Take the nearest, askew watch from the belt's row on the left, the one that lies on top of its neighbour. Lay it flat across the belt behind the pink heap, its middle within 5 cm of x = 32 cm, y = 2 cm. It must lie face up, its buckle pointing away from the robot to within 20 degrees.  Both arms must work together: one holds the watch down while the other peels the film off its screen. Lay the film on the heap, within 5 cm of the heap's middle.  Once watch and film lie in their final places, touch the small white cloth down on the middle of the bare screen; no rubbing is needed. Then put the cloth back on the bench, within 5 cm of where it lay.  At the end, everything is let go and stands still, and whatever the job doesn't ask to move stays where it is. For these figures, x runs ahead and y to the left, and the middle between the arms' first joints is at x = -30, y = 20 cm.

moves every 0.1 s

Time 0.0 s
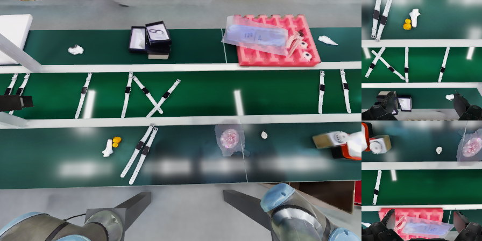C571 R623578294498589545400499497088 L407577287500588547400501498088

L507508505500502500460
L514516510500504500460
L527532520500507500460
L534541526500509500476
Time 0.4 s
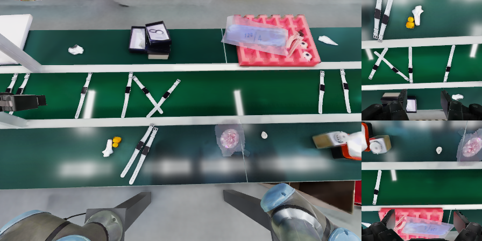C571 R623578294498589545400499497088 L413584291502588548400501504050

L540548530500511500491
L541548530500511500500
L542549531501511500500
L542550531501511500500
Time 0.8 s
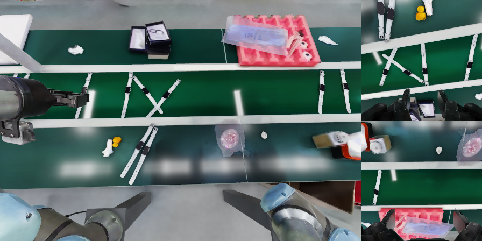C571 R623578294498589545400499497088 L428601303509587548402501518045

L541550531500511500500
L541549530500511500500
L542549530500511500500
L542549530500511500500
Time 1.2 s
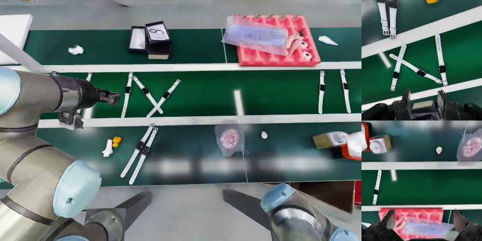C571 R623578294498589545400499497087 L441616313515587547404501530045

L542550530500511500500
L541550530500511500500
L541550530501511500500
L541549531500511500500
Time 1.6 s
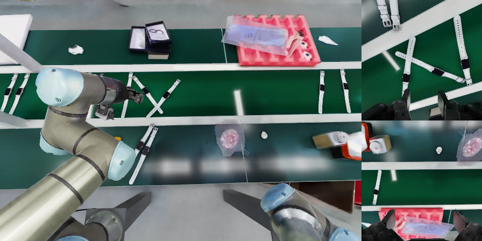C571 R623578294498589545400499497087 L458637326522587544410500544045

L542548531501512500500
L542548531500512500500
L540547529500509500500
L538546528500506500500
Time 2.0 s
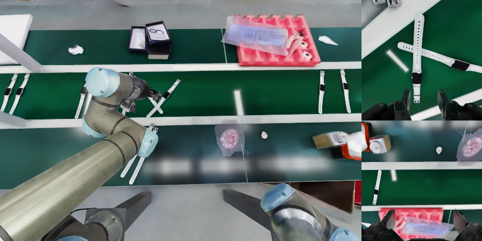C571 R623578294498589545400499497087 L470652336527587541416500555045

L532539523
L527533520
L518522514
L513516510
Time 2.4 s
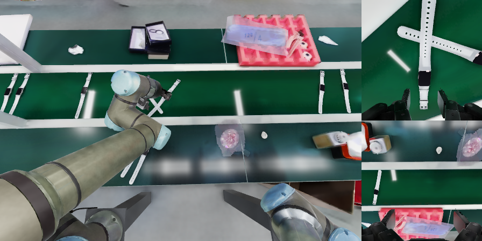C571 R623578294498589545400499497087 L481665344528587541418500557045

L506508505
L503504503
hold
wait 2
L499508502
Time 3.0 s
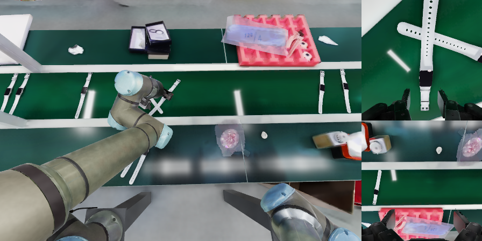C571 R623578294498589545400499497087 L482667345528587541418500557045

L498516503
L498522503
L499521502
L499517501
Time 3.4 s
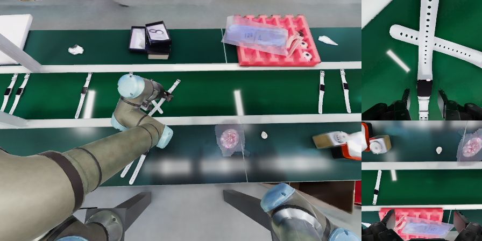C571 R623578294498589545400499497087 L482673346528587541418500557045

L499513500
L499507499
L500503499
hold
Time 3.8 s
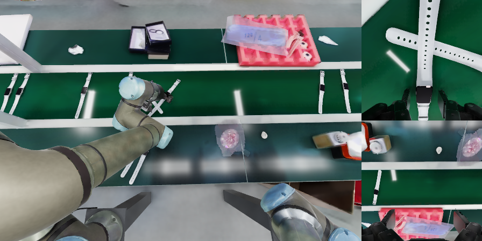C571 R623578294498589545400499497087 L482676346528587541418500557045

hold
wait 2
L500501499500500500460
L500500499500500500460
L500500500500500500460
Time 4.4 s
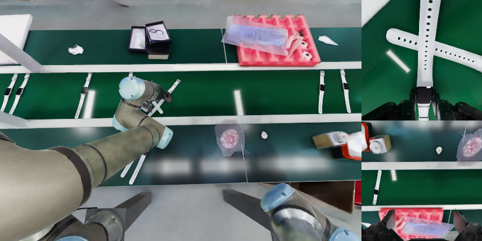C571 R623578294498589545400499497087 L482676346528587541418500557026

L500500500500500500473
L500500500500500500478
L500500500500500500478
R497508507498501500460 L500488500500500500478
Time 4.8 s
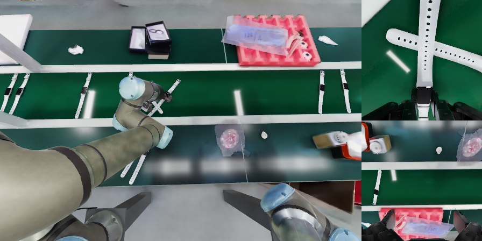C571 R623578294498589545400499497087 L482676346528587541418500557023

R494516515497501500460 L500476500
R489532529494502500460 L517464503500497500490
R486541537493503501460 L534462505500494500490
R483550543491503501460 L556474508501490500490
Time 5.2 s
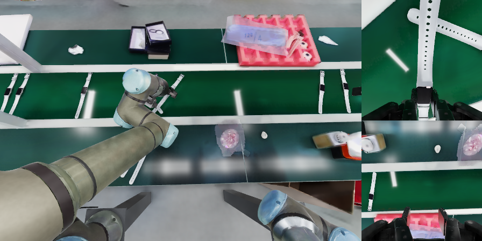C571 R619587303499592540400499500046 L487666347527587541416500554023

R482550543491503501470 L563488509501489500490
R482551544491503500484 L570500510501488500490
R482550545491504500500 L569501509500488500490
R483549545491504500500 L569502509500487500490
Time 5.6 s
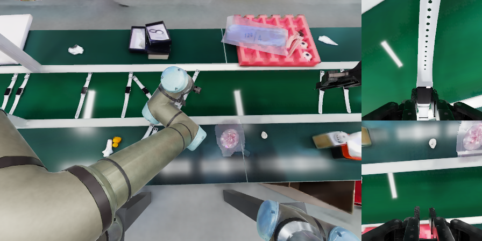C571 R612608320500596528400499505016 L514663351520587546408500539023

R483548545491504501500 L569501509500487500490
R482549545491504501500 L569502509500487500490
R482549545491503501500 L569502509500487500490
R482549545491503500500 L566508508500488500490
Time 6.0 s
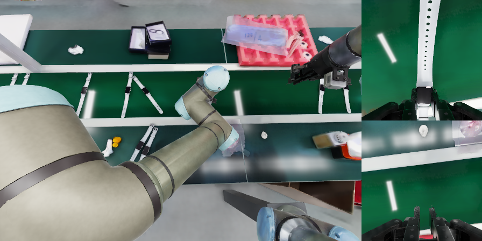C571 R606624334500598518400498509016 L536663354513587548403500526023

R483549545491503500500 L563513508500489500490
R483547543491504500500 L549521505500493500490
R484546541492503501500 L537525503500497500490
R486538534493503501500 L521523501
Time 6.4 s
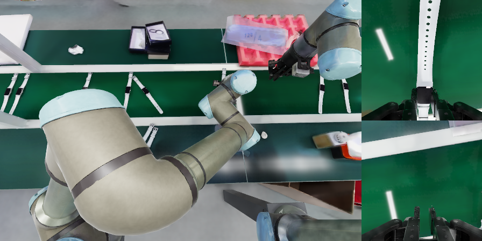C571 R599641350500600506401500513016 L555670357508587549401500516023

R489532529494502500500 L514518501
R492521520496502500500 L505509501
R495516515497501500500 L502504500
R497508507
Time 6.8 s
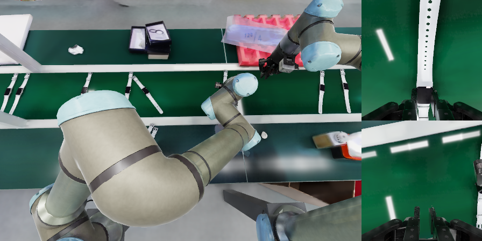C571 R596651359500600500401500516016 L558674357508587549401500516023

R498504503
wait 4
L500503500
L500505500
L500507500
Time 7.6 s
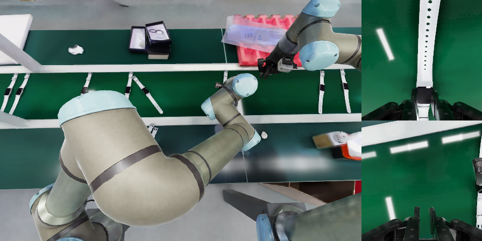C571 R595651359500600500401500516016 L558675357508586550401500516023

L499507500
L499505500
L499503500
L499502499500500500514
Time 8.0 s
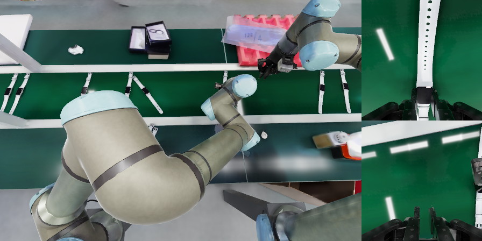C571 R595651359500600500401500516016 L558676357508586550401500516023

L499502499500500500511
R489503500 L498495493500500500511
R477507499 L498487488
R456514498 L495485476
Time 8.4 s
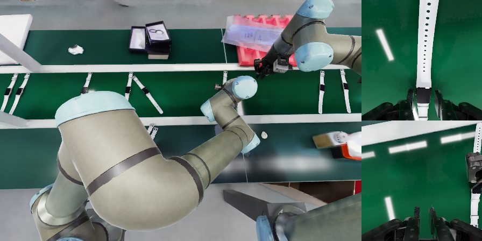C571 R590653359500600500401500516016 L557674354508587549401500516033

R444519497 L494487469
R437522497 L494494466
R441522497 L495497469
R452522497 L496503477
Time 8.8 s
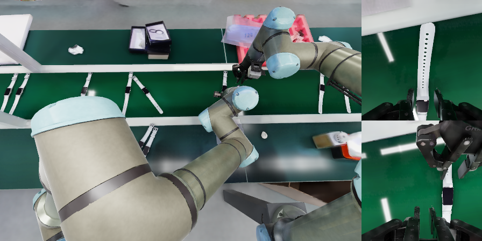C571 R571659357500600500401500516016 L556673344508587549401500516033

R461523498 L497506482
R474526498 L499508490500500500466
R480529497 L499508494500501500466
R489524497 L500504498500500500468
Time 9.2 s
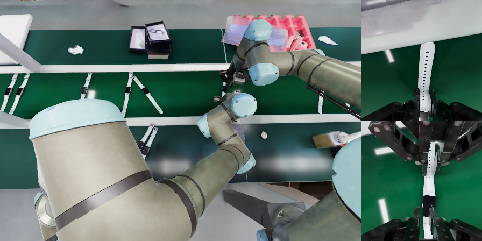C571 R560668356500600500401500516016 L555675339508586550401500516015

R493518498 L499503499500500500485
R498509499
R500505500
hold
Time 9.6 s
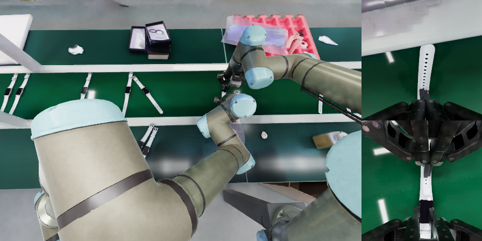C571 R558673355500600500401500516016 L555676339508586550401500516000

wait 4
L500501500
hold
hold
L500502500
L500503500
L500502500
hold
L500500500
L500501500
R499500500
R498500500
R498500500
R497501500
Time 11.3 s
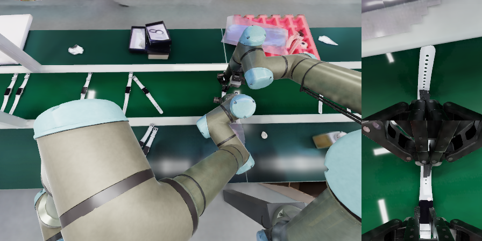C571 R558673356500600500401500516016 L555677339508586550401500516000

R497501500
R497501501 L500501500
R498501501
R499502500
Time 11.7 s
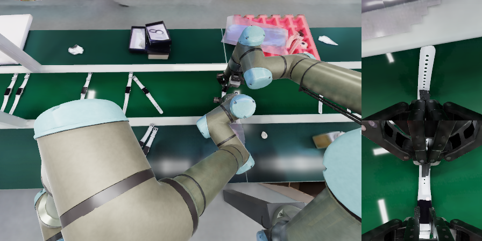C571 R557673356500600500401500516016 L555677339508586550401500516000

R499502499
R499502499
R500503499
R500503499
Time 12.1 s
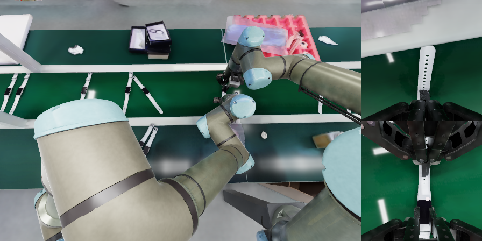C571 R557674356500600500401500516016 L555677339508586550401500516000

R500503499
R499503499
R500500500
hold
hold
